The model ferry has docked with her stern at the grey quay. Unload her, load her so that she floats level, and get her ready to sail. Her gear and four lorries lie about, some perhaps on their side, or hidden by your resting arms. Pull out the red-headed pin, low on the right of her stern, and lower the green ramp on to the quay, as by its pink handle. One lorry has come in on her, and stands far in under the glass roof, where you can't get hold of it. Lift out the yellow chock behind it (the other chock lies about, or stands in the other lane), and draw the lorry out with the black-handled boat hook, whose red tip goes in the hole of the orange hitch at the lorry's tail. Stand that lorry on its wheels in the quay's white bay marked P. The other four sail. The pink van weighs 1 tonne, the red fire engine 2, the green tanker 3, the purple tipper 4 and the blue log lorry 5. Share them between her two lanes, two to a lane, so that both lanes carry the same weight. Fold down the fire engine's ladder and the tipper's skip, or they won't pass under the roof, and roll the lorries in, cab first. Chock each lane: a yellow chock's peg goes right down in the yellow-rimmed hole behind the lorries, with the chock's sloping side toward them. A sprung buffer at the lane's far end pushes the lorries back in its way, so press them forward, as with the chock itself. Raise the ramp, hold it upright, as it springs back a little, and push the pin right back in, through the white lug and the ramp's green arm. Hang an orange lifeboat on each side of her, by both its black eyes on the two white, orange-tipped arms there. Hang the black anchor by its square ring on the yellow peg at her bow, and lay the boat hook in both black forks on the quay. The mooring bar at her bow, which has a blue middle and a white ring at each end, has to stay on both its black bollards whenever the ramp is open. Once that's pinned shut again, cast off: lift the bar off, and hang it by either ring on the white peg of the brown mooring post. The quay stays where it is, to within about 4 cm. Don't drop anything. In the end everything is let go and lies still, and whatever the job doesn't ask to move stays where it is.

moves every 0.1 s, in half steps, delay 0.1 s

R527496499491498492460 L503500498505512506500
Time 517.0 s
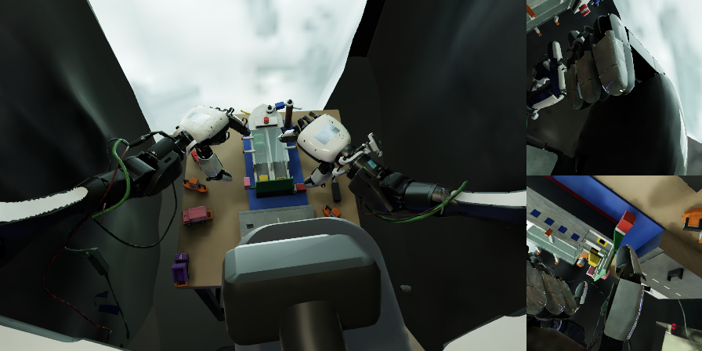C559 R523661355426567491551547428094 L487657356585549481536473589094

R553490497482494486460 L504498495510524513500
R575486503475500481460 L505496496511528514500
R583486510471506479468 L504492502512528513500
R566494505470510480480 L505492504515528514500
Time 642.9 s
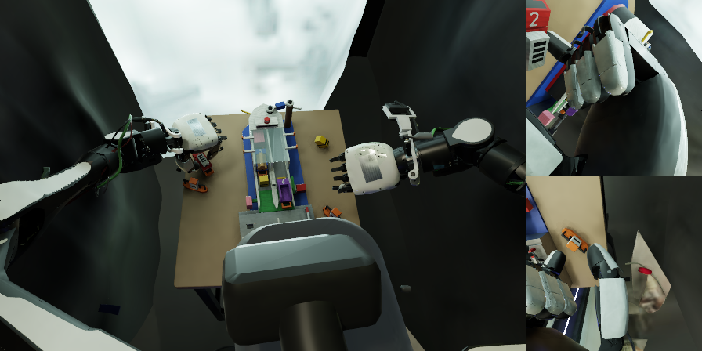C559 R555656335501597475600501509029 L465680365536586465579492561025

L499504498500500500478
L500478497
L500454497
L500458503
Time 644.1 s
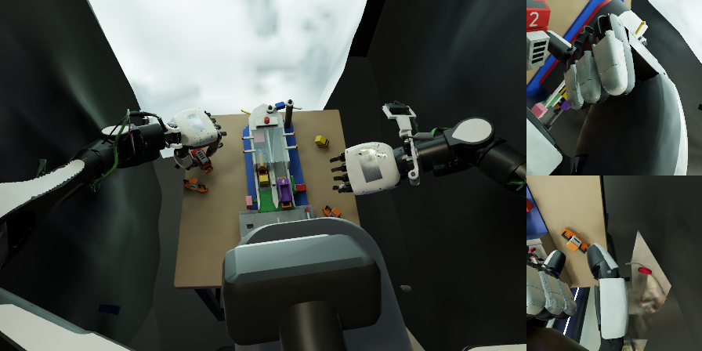C559 R555656335501597475600501509029 L465675364536586465578492562025

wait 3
L513476488500504497490
L526452475501508492490
L545426461505514486490
L553418450506516485490
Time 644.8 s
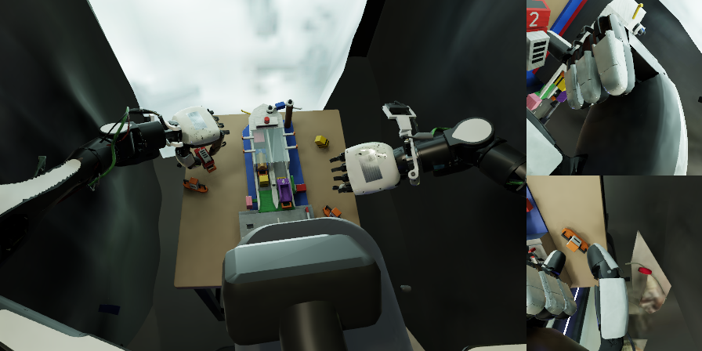C559 R555656335501597475600501509029 L470668361538585464581488558025

L561420438505518486490
L568426434503518488490
L562446440504516492490
L557464446505516496490
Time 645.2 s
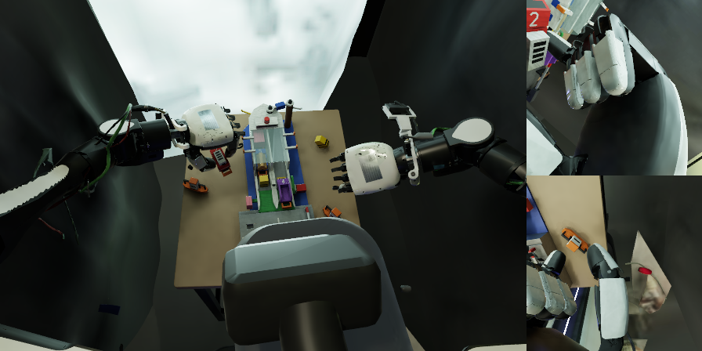C559 R555656335501597475600501509029 L482654349540583461586480547025

L553474447502514499490
L536484465502508499490
L539488465502510499490
L544494459501512502490
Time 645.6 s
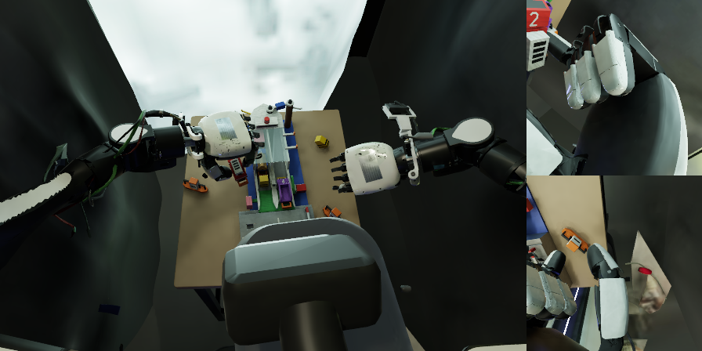C559 R555656335501597475600501509029 L490651342538583459589480541025

L557492449501514502490
L542494463500510500490
L542502463500510503490
L549510458499512506490
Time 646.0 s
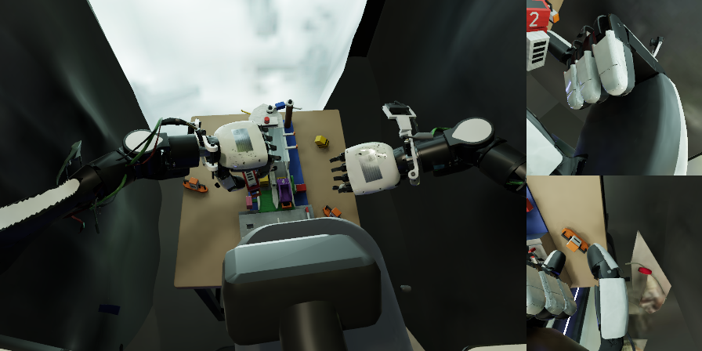C559 R555656335501597475600501509029 L498651334533584457592481534025

L560512447501516504490
L547506459498512501490
L542518463498512504490
L544532462500512507490
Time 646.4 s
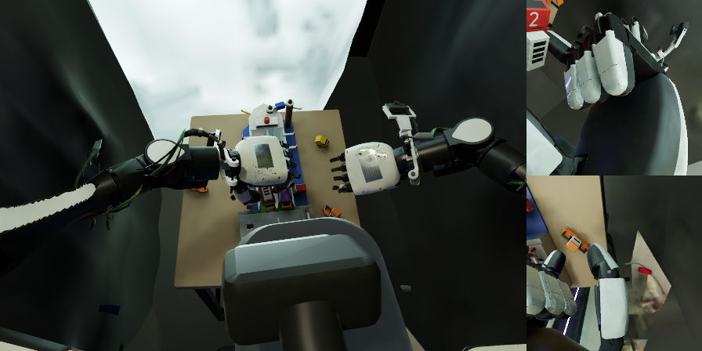C559 R555656335501597475600501509029 L506652327528584454595483527025

L551540454500512510490
L540526460498512507490
L541532464498510507490
L540544467499508508490
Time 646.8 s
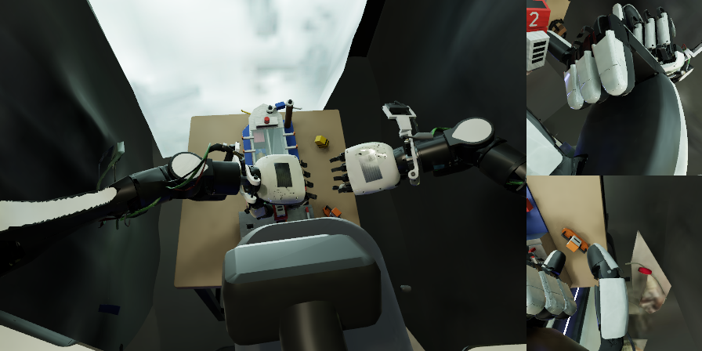C559 R555656335501597475600501509029 L513658320520586453597488521025

L537550467499508508490
L532546476496510505490
L522544493498506504490
L508534524
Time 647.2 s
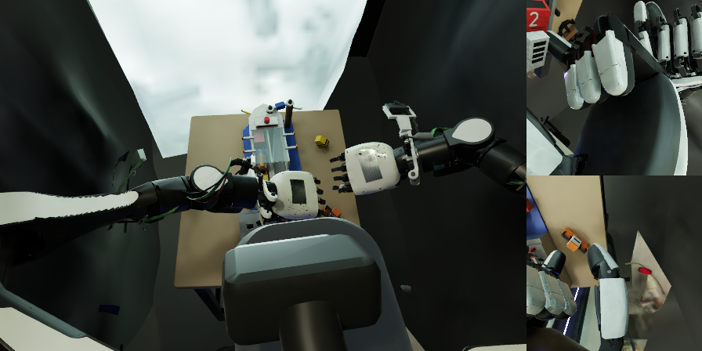C559 R555656335501597475600501509029 L518665317515586452598492516025

L500524540
L494514555
L493506560
L493504563
